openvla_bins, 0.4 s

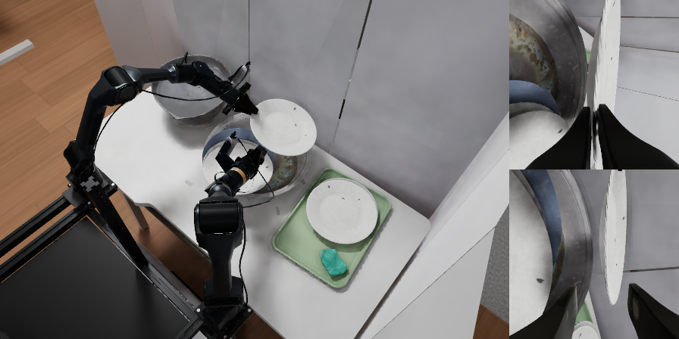R 14 -40 1231, 48 -45 76, 43 -63 -64, 41. L -2 -192 1329, 82 52 24, 48 -40 -78, 6. Camera 1198, 0 -55 -83

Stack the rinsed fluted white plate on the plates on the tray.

126 127 128 129 130 127 101 132 131 129 127 131 129 0
